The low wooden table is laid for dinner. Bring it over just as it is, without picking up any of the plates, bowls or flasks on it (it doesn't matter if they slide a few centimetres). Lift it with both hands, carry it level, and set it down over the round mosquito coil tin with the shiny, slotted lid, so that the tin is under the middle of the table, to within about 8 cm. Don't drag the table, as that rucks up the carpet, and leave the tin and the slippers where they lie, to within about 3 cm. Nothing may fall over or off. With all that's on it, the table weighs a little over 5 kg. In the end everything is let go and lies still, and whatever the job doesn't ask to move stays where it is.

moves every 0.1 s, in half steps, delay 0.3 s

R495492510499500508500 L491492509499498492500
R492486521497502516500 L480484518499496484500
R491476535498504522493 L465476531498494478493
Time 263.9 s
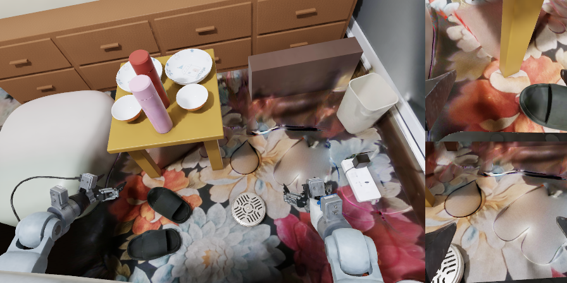C559 R540709327486559579599500517101e545643180 L378712339530560574593497465101e355649195

R487472539498504526493 L463474535496494474493
R480470546498502528490e516514543 L459470540496492472491
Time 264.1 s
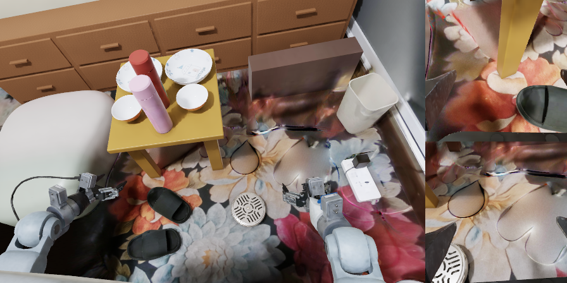C559 R539708328483559579598506517101e545644181 L377710341533559574593491466101e355650196

R479470552497502530494e522510548 L458468544498492472494
R473470555496502526492 L460470546498492474492e470498545
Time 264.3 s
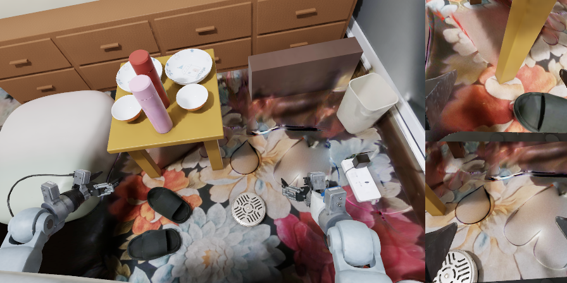C559 R537706331479559578598514516098e545645184 L375708343536557574593484467098e354650198

R467470557496502526495 L462470548496492476494e464494547
R473480541498502518500e519502538 L475484530497496484500
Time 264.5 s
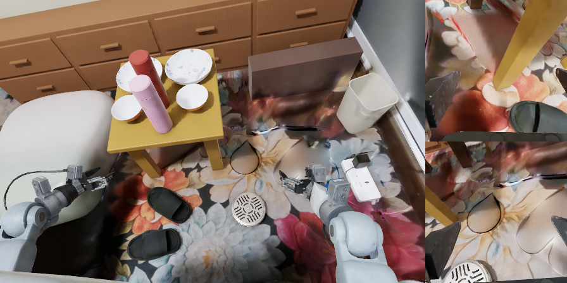C559 R534702337472556578595527514091e547647189 L371704348542553574591471470092e352651204

R476480542499502516495e527494538 L481482532499496484495
R468482547496502518495 L477480538496494480495
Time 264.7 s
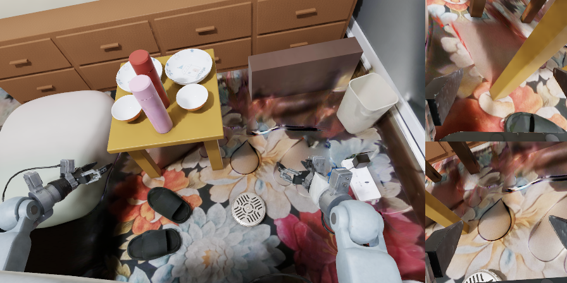C559 R531699343467555577592537513087e548648194 L368701353544550574588462473087e350651208

R466480547498502518500 L475474540498494482500e467488537
R466478549498502518495e514502547 L479476538499496484495e463482535
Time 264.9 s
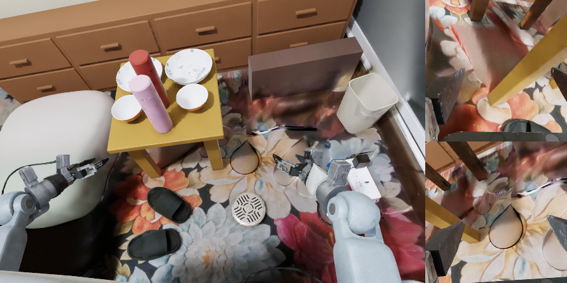C559 R529697346466553578591541512086e548649198 L367700355546549574587458474086e348652211

R462480552496502520500e521498552 L483484536497498484500
R465480553497500516500 L487482539496496482500
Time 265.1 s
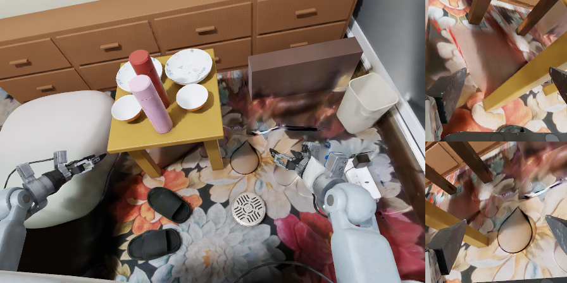C559 R526695351463552577588547511082e549650202 L365697359548546575584451476083e347652214

R458482552498500518495 L488480541496494480494e477488538
R457482554498502520495e501506554 L492480543498494480495e469482539
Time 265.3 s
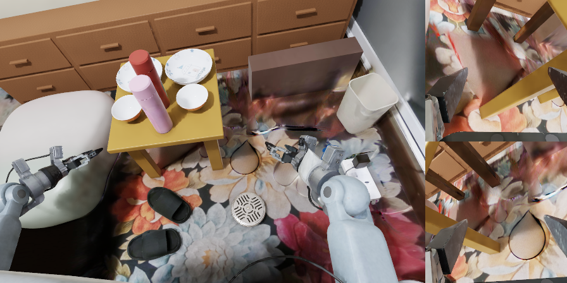C559 R522692357459549577583555509079e550651208 L363694363550543575580445477079e344650219

R457480556498502520500e509498555 L489486539497496484500
R461486554498500518495 L495488539496496482494
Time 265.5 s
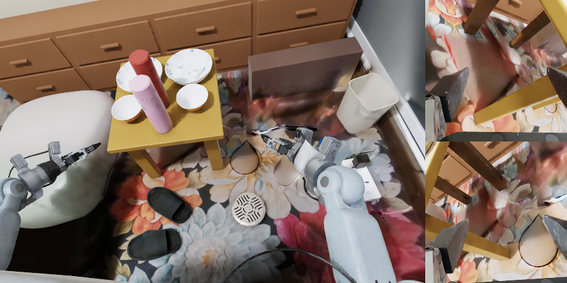C559 R518690362456547576579560509077e550652214 L362691367552539576576438480078e342650223

R457484556498502520495 L496482543498496480495
R456486552496502520500e495500555 L500484540498496480500e479484538
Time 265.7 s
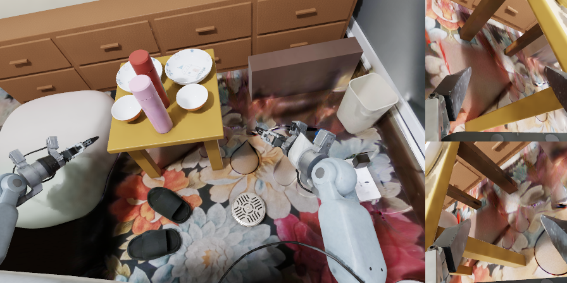C559 R513688368453544577575566508074e549653219 L361690371553537576572434481075e340649227

R456486552496502520495e505492556 L504486540496494480495e475480536
R461490554498502518500 L503492538494496482495
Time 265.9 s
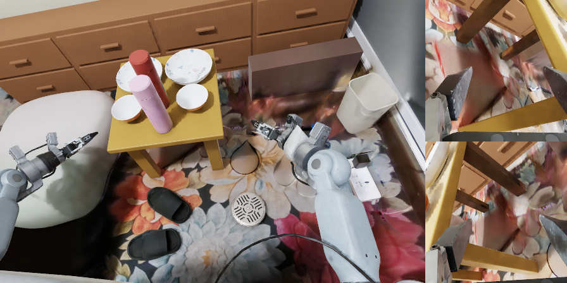C559 R509686373451541577570571507070e548653225 L361688376555533577568429483071e340649231

R460492548498502518500 L509492533496498482500
R458490548496502520495e490496551 L507488537498496478494
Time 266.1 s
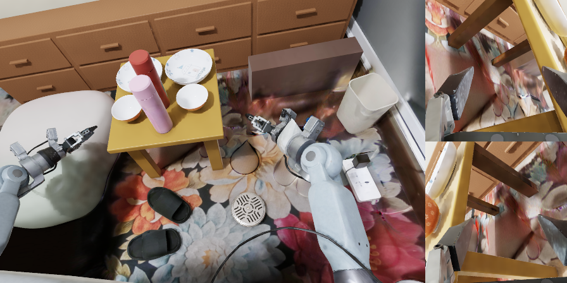C559 R505684379448538577564577505068e547654230 L361685380555530578562423485069e339648234

R458490552496502524495e497490556 L512488541498494476495e497492536
R469496539497500516500 L511492531498494482500e484482526
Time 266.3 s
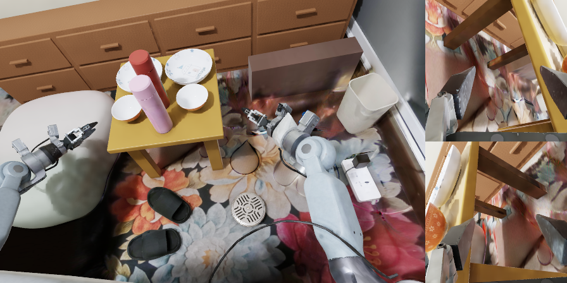C559 R500683384446535577559581504066e546654235 L362684383557527578557419486066e339648238

R467500537496502518500 L512500527495496484500
R464496541496502524500e488494545 L519500532494496476500
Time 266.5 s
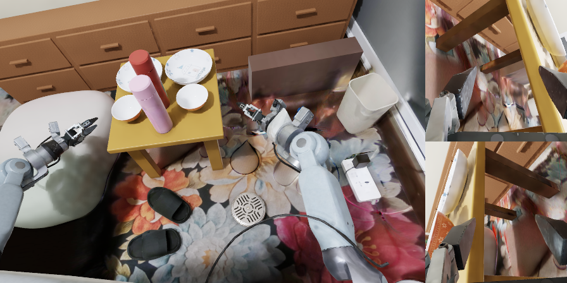C559 R496681389444531577551586503062e545654240 L364682388558521579549414488062e339648241

R471496533498500518500e505484538 L514496527498496482500
R484506526497502514500 L512498521499496484500e492490519
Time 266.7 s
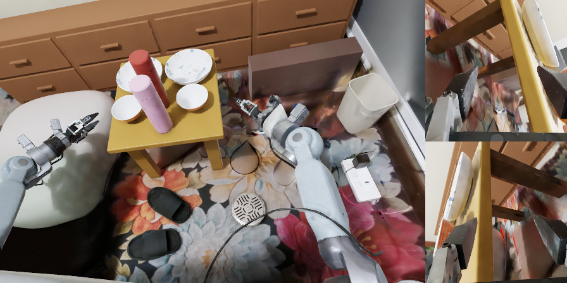C559 R493681392443528577546589502061e543653245 L364682390557520579545411490062e340647244

R482502526498502518500 L514496523498496480500e488486521
R478502522498502518500e493494529 L516504519497498484500
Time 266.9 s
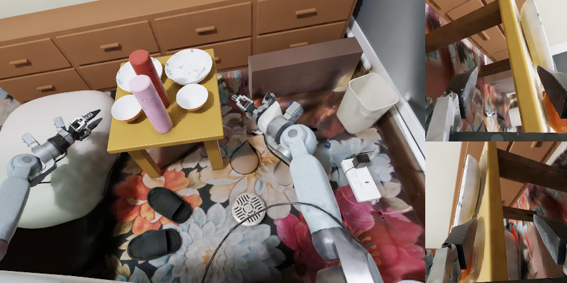C559 R489679396440524577538592501061e542653248 L367682393558516580538408491062e341648247

R486500521498502518500e502488526 L514504517497496484500
R487504515495500514500 L513502515497496484500e499496514
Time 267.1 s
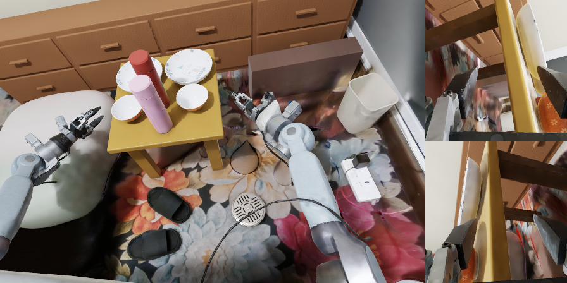C559 R487680399440521577532595500061e542652251 L368680395558512581531405492062e341648249

R489506513495502514500 L511500513497496484500e491488513
R489502511497502512500 L509504509497498490500
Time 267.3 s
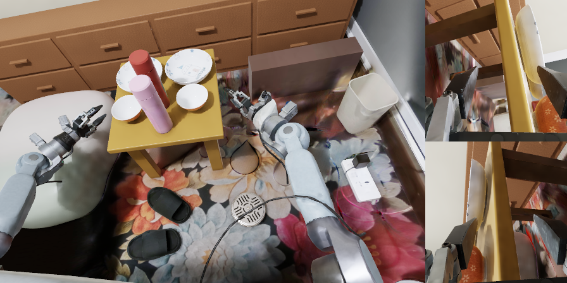C559 R486679400439517577527596500061e541652253 L369681397557510581527404493062e341647250

R493502511499502512500e504490518 L509504509497498490500
R493498513499502512500e508486519 L509500509499498488500
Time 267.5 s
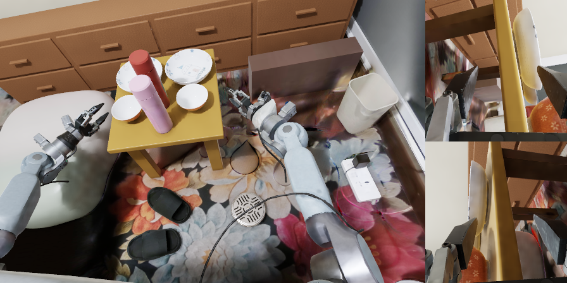C559 R484679402438515577521598498061e540652255 L371680398556507582519402495062e341647251

R493506511499500508500 L511500511499498488500e495492512
R495504507499500508500 L507500507499498492500e485484511
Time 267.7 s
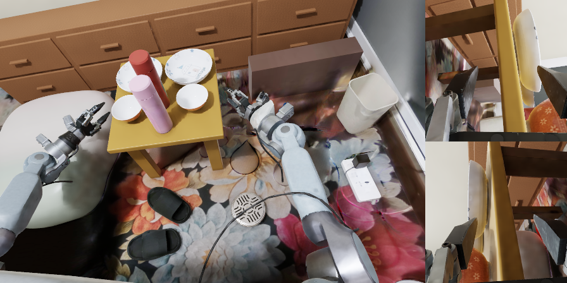C559 R483679403438512578515599497061e539651256 L371681399556506583516401496062e342647252

R496502502 L504504502
Re506494503
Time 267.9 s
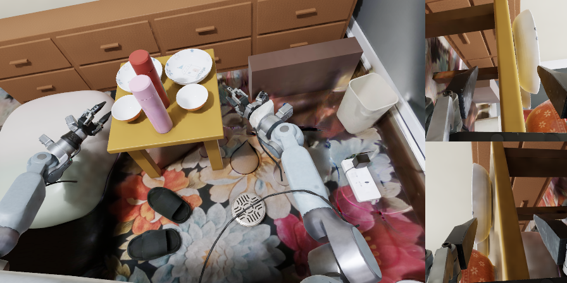C559 R483679404438511578513599497061e540650258 L372680400556503583512401496062e342647253

Re506494503
hold
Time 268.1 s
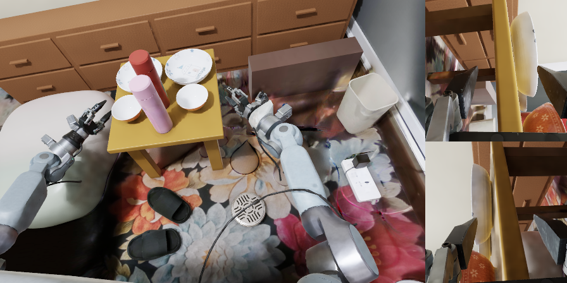C559 R483680405438510578511599496061e539650258 L373681400556503583510401496062e341646254

hold
hold
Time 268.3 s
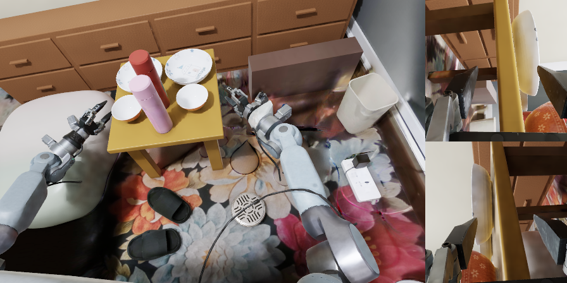C559 R482679405438509578510599496061e539650259 L373681401556503583510401496062e341646254

hold
hold
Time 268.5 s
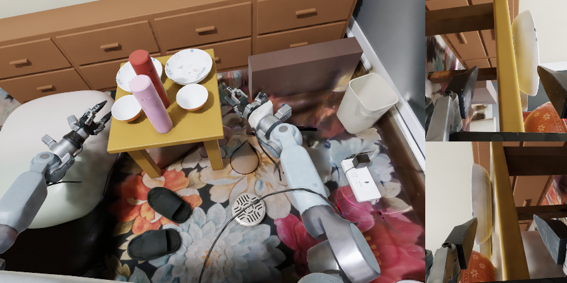C559 R482679405438509578510599496061e539650259 L373681401555503583511401496062e341646255

R482502524500500498492 L516502525500500500492
R466506545500500500492 L531502549500500500492
R460502546500500500495 L537500551500502500495
R471508537500502500492 L526502542500500500491
R479510532500502500492 L521504536500500500492e508486539
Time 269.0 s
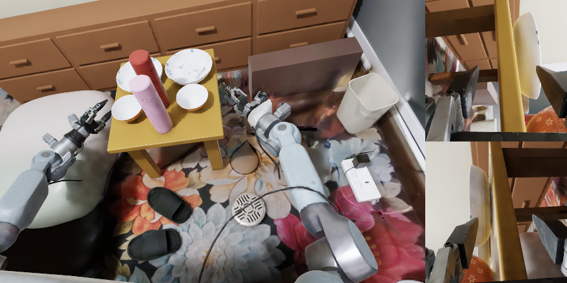C559 R479679409438509578511599497055e537649263 L376681405555503583511401496056e343646258

R476508526498500500494e487480537 L523502530500500500494e505484538
R482506522e497478530 L518504524
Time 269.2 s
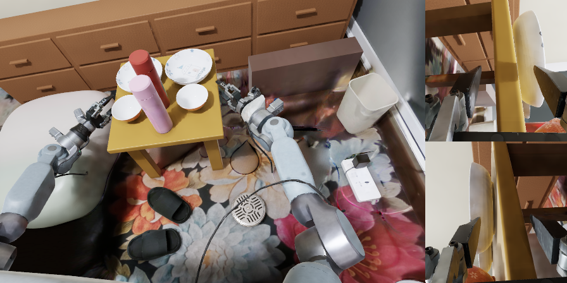C559 R477680412438509578511599497053e534649266 L378681409556503583511401496054e345646262

R489504513 L509504515
R491504511500500498492 L511504511498502500491
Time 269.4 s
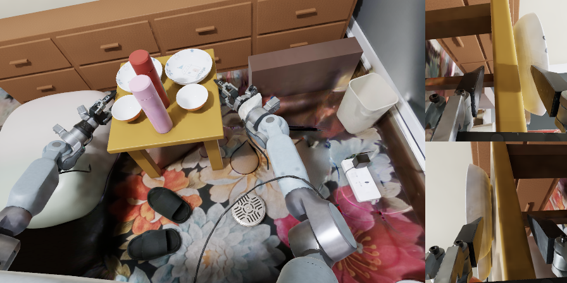C559 R474680416439509579510599496047e531647271 L381681413556502583511401496047e346645267

R489504511500500500492 L509504511498502500491
R487502511500500500494 L513500513500500500494
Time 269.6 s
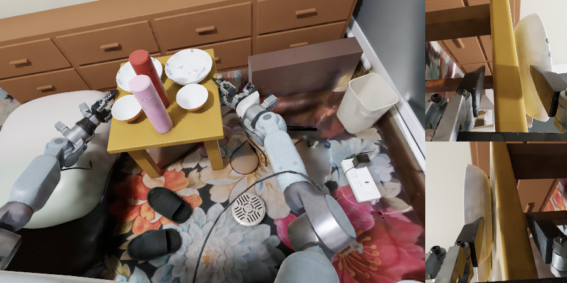C559 R473680417439509578511599496046e531645273 L381681415555503583511401496047e347644268

R487504511 L513502511e500488518
R489502511e498484520 L513504511e498486520
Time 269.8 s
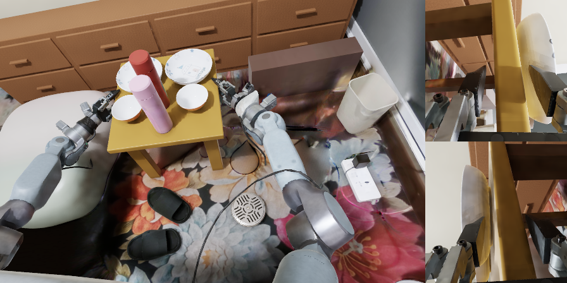C559 R472681418439510579511599496040e530645274 L382681416556503583511401496040e348644270

R489502511e498482520 L511506511
R494504505 L507502507
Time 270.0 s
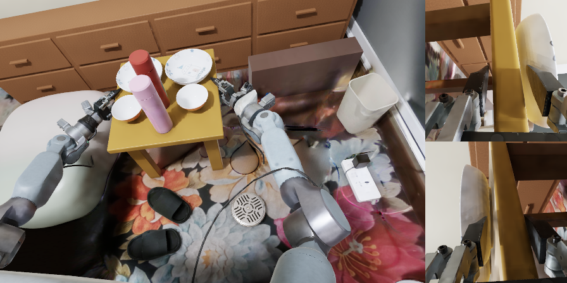C559 R471681420439510579511599496038e529644276 L384681417555502583510401496039e348643272

R496502502 L504502502
hold
